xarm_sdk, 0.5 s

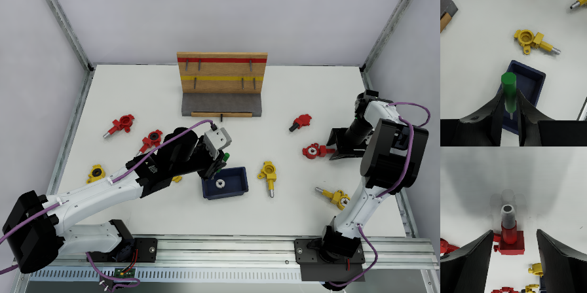R 328 -369 33, 0 1 -100, -100 1 0, 54. L 214 13 174, 44 -77 -47, -87 -50 1, 15. Camera -174 16 938, 50 0 -87, 1 -100 0
right.set_servo_cartesian([328.2, -368.5, 33.4, 179.9, 0.7, -90.6])
right.set_gripper_position(504)
left.set_servo_cartesian([214.2, 13.2, 173.9, 179.3, -62.2, -59.2])
left.set_gripper_position(137)

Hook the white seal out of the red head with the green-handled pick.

right.set_servo_cartesian([333.7, -370.4, 18.4, 180.3, 0.0, -90.6])
right.set_gripper_position(502)
left.set_gripper_position(0)
